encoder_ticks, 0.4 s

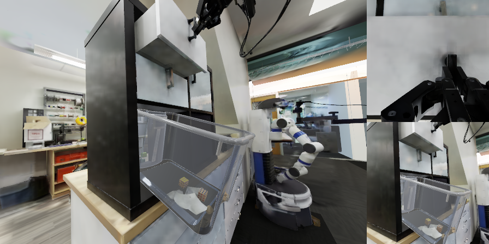R joints -8 -17 9 -98 -3 142 6, 635 22 624, 87 -4 -49, 5 100 1, 13. Camera 442 428 243, 57 -82 4, -82 -57 -6
1958,1860,2151,938,2017,3666,2117,13

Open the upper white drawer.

1990,1651,2120,759,2051,3650,2084,0
